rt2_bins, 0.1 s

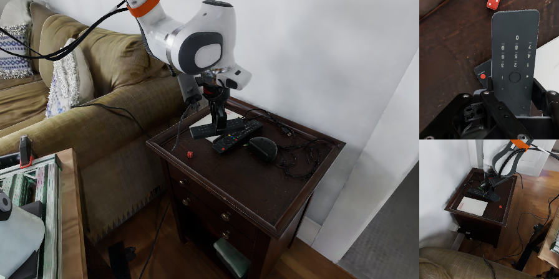R 540 155 86, 2 2 -100, 23 97 2, 47. Camera 274 -357 522, 32 69 -64, 89 -45 -3

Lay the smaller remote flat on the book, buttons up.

0 132 139 127 128 129 135 234
